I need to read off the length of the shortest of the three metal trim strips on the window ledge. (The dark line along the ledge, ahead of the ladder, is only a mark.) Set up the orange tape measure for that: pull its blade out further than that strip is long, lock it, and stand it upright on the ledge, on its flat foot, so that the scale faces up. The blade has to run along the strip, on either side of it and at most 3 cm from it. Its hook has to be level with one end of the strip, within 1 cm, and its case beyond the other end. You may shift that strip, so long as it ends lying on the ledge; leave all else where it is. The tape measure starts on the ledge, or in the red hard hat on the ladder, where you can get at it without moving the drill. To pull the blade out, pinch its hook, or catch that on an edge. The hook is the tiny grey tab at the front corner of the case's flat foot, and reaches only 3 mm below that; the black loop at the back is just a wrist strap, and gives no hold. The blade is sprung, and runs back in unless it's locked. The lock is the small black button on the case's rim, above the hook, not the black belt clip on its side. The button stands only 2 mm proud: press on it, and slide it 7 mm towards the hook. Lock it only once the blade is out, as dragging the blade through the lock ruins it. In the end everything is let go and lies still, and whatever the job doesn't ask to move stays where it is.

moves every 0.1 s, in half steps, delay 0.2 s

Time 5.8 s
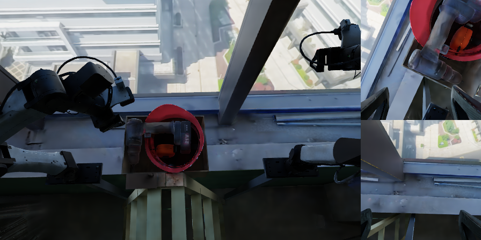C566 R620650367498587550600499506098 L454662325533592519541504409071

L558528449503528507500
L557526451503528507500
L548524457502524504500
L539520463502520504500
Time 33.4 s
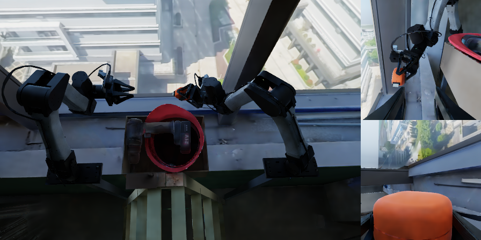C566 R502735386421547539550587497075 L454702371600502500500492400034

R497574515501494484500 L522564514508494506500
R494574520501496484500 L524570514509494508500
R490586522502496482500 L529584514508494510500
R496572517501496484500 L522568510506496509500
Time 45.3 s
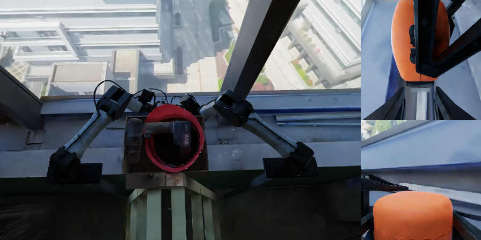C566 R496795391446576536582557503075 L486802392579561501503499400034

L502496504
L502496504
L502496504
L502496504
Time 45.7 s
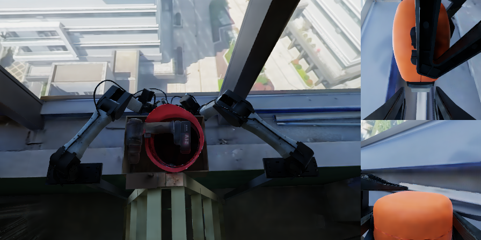C566 R496795391446576536582557503075 L486802392579562501503498400034

L502496504
L503496502
L503498502
L501498503
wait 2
L502500501
L501502503
L501502503500500500491
L500502500500500500491
L498504499500500500482
L497504501500498500483
L496506502502498501486
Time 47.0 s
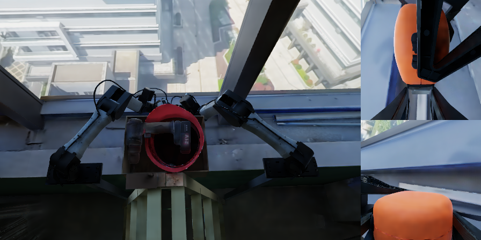C566 R496795391447576536583556503075 L487801392579561500502498400022

L496504502502498501491
L496506502502498501491
L496506502502498501491
L496506502
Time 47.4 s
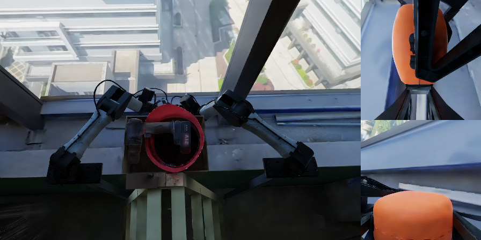C566 R496795391447576536583556503075 L487801392579561500502498400022

L497506501
L497506501
L497506498
R498500496 L497506498
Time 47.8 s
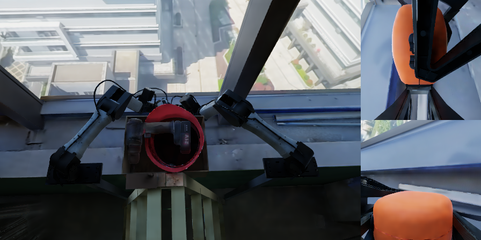C566 R496795391447576537583556503075 L487801393579561501502499400022

R498500496 L498506496
R498500496 L498506496
R498500496 L498506496
R498500496 L498506496
R498500496 L498506496
R498500496 L498504496
R498500496 L498504496
R498502496 L497506498498500499514
R499500497 L497506498497500501509
R499500497 L496508495
L497512493
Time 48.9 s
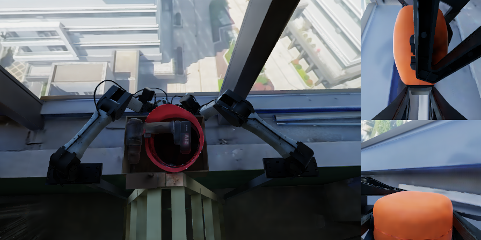C566 R496795391446576536582557503075 L487801393579561502503500400032

L497512493
L497512493
L496512495
L496512495
L497510493
L496510495
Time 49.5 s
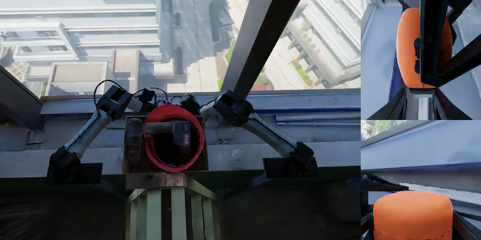C566 R496795391446576536582557503075 L487801393579561502502499400031

L496508495
L497506498
L497504498
R499498504 L497502498
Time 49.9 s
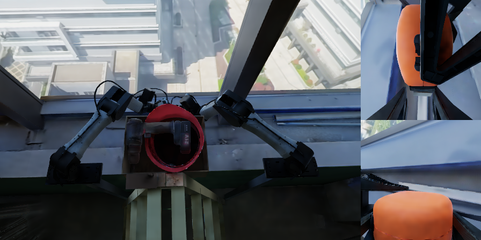C566 R496795390447577536583556503075 L487802393579561501502499400030

R499498504
R498498503
R498498503
R498498503
hold
hold
R498498503
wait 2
L495504497
L492508494
L493508496
L493508496
L496506495
L499504494
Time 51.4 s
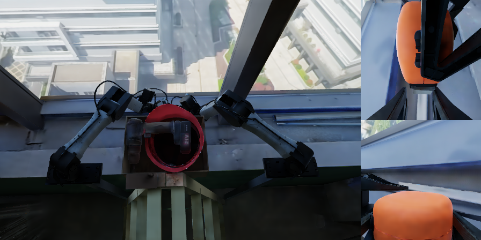C566 R496795390447577536583556503075 L487803393579561501503498400030

L502502494
L502502494
L502502494
L501500496
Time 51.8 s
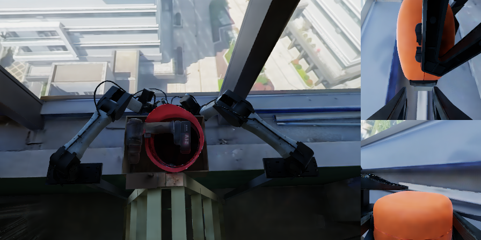C566 R496795391446576536582557503075 L486803393579561501503498400030

L502500497
hold
L504498501
hold
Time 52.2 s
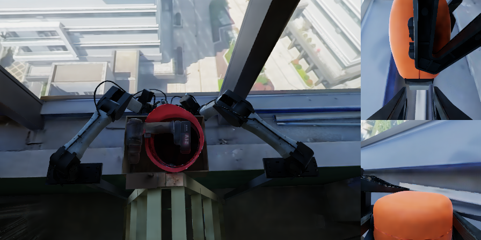C566 R496794391446576536582557503075 L486803392579561501503498400030

L502498501501500498491
L502498501501500498491
L500500500500500500483
L499500497500500500485
L500500500500500500488
L500500500500500500493
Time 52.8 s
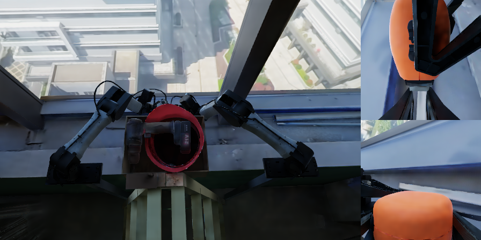C566 R496794391446576536582557503075 L486803392579561501503499400017

L500500500500500500493
L500500500500500500493
hold
hold
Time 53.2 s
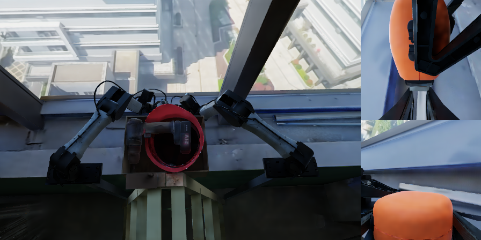C566 R496794391446576536582557503075 L486803392579561501503499400017

hold
R504502498 L496500499
R504502498 L491498499
R509504497 L482496498
R515506496 L473494497
R530512487499502497500 L463492490
R547518483 L456492490502500501490
R567524475500508493500 L453494483503500499490
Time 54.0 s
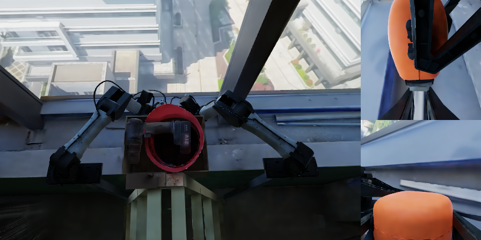C566 R495795388444576534581558504075 L484803389580560499501498400017

R577522472501510491500 L460492481502502497490
R562508483503510492500 L474484492
R559502487506510492500 L481480497506502494490
R559496487507512493500 L482478498510502492490
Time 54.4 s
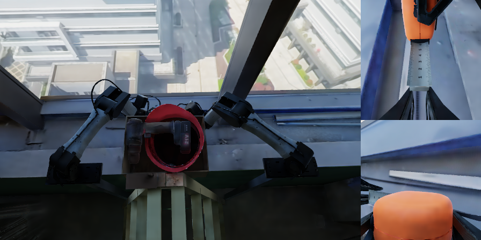C566 R505803380446578531583556503075 L477807381580560496500494400017

R559500487506512492500 L483480496507502493490
R568508478505512489500 L479488491504502493490
R573512474507514490500 L477492487504502493490
R570512474505512489500 L479494488504502493490
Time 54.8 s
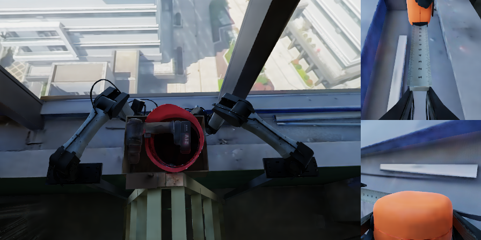C566 R512804375447578533583555503075 L474808377581558496498496400017

R575522466503512485500 L474502481502502494490
R583526459503512485500 L473508475503504492490
R580530459501512484500 L473510475500504493490
R590538452499512483500 L470520466497504493490
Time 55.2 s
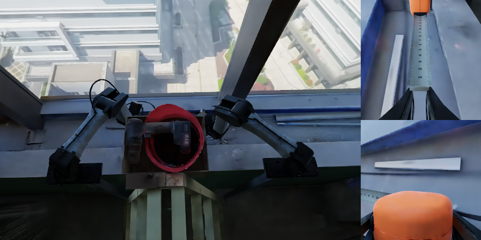C566 R519805371448577537583555502075 L471808374583556497497499400017

R593544447498512484500 L468524462500504493490
R595548448498512482500 L469526463499504494490
R607560437494514479500 L464532460
R614558437497514479500 L463532458498504496490
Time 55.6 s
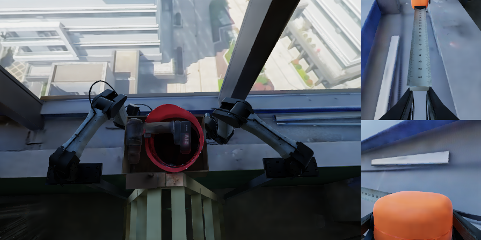C566 R525807365449577538584554502075 L468810370585552495494500400017

R604552444499514480500 L467528466
R609554441497514479500 L467532466499504494490
R608550442497514479500 L471532468500504493490
R605546447497514479500 L474528473502504494490
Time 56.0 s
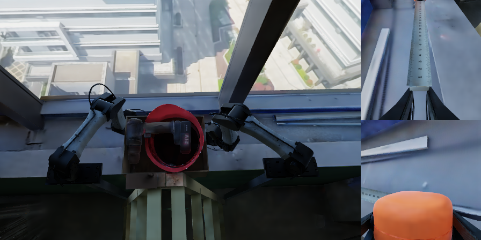C566 R534812357451579538585552500075 L463815364586551493493498400017

R601546452499514480500 L478528476503504495490
R593544458501514481500 L482526483503504495490
R586542464501514481500 L484524487503504495490
R583538466498514482500 L486520488503504495490
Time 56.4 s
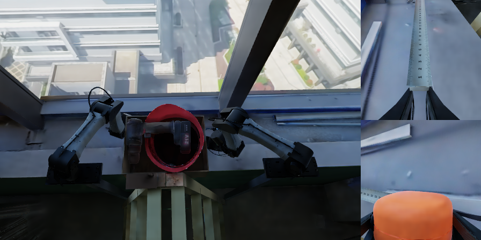C566 R540817352453579539586551499075 L460820360587549492492498400017

R574536472499512483500 L490516493503504495490
R566534477499512483500 L492514497
R564534480499512483500 L494514498
R559532484500510486500 L494514498
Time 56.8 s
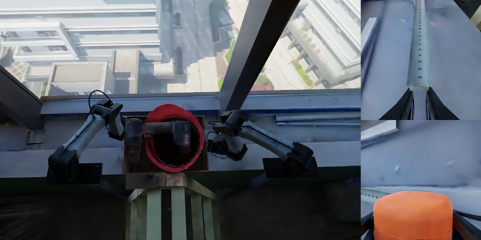C566 R545820349456581539587549497075 L459824358587549492491500400017

R556528484500510486500 L494510498
R554528483500510486500 L497510498
R552528487502510487500 L497510498
R551526488502510487500 L497506501
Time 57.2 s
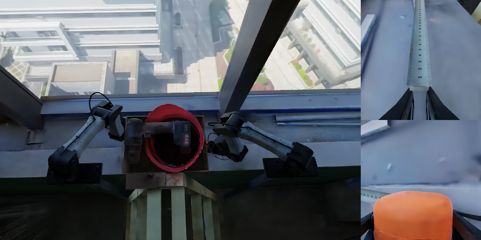C566 R546823348457581539587548496075 L458826358587549492490500400017

R552522487500510486500
R552518487500510486500
R551516488500510486500
R551516488500508486500
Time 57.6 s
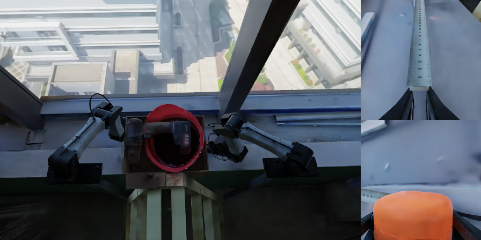C566 R546824348456581539587549496075 L458827358587549492490500400017

R551516488500508486500
R544514488501508488500
R537512488499506490500 L501496498
R528508490501504491500 L503494499
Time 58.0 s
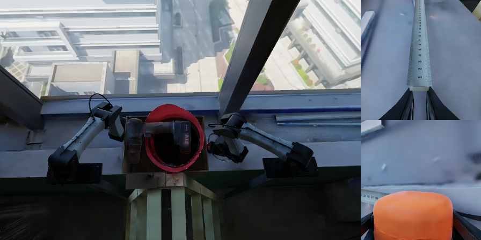C566 R548825348459582540588547495075 L457828358587549492491499400017

R520504492500502493500 L503494499
R514504493 L503494499
R508502496 L503494499
R504502498 L503494499
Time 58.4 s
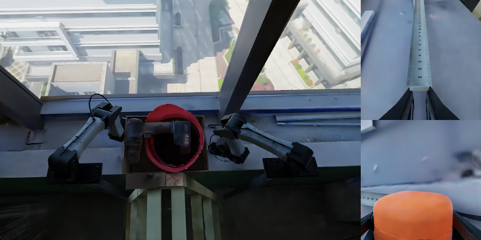C566 R552826347462583542589544493075 L457828358587549492491500400017

L503494499
L503496499
L503496499
L503496499
L503496499
R499504497 L503498499
R501506496 L502502501
R501512496 L502508501
R499518497 L502514501
